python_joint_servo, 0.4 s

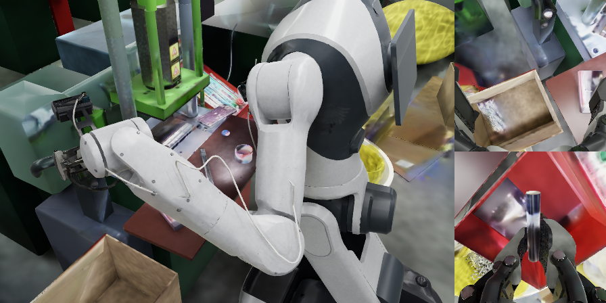R joints -87 -7 59 -122 -41 -1 50, 298 -341 130, 28 7 -96, 73 -66 17, 12. L joints 101 -53 -144 -121 12 -33 -80, 357 445 419, 76 -30 -58, -40 -92 -4, 121. Camera -201 840 922, 38 -69 -62, -87 -48 1
right.servo_j([-1.526, -0.117, 1.034, -2.126, -0.710, -0.023, 0.874])
right.gripper.move(0.012)
left.servo_j([1.762, -0.919, -2.521, -2.112, 0.205, -0.575, -1.398])
left.gripper.move(0.121)

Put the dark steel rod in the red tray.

right.servo_j([-1.528, -0.286, 0.961, -1.799, -1.013, -0.053, 0.712])
right.gripper.move(0.000)
